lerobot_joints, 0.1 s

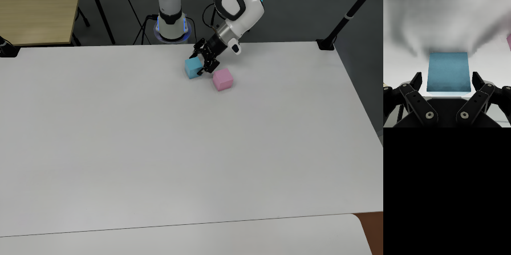R joints 26 0 15 -145 -50 117 -37, 388 133 33, 27 -65 -71, 92 39 0, 89. Camera 1020 117 753, -42 2 -91, -3 100 3
{"j1.pos": 25.7, "j2.pos": -0.2, "j3.pos": 14.9, "j4.pos": -144.6, "j5.pos": -49.7, "j6.pos": 116.5, "j7.pos": -37.0, "grip.pos": 99}

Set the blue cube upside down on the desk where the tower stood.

{"j1.pos": 26.3, "j2.pos": 0.2, "j3.pos": 14.6, "j4.pos": -144.2, "j5.pos": -49.9, "j6.pos": 116.3, "j7.pos": -36.7, "grip.pos": 100}
